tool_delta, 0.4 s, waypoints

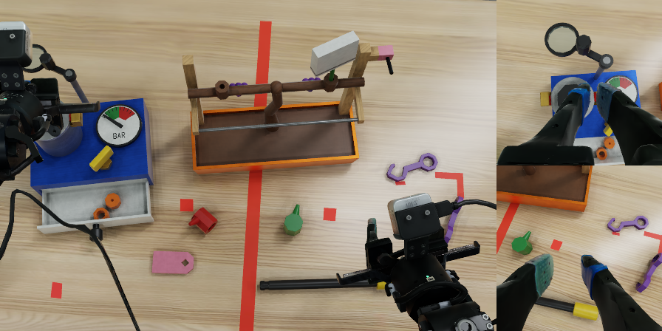R 172 761 190, -17 64 75, 97 -1 23, 23. L -256 700 345, -4 74 67, 100 1 5, 7. Camera 910, 0 94 33, 100 0 0

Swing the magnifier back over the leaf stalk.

R500500500500500500499 L547497516498494500500
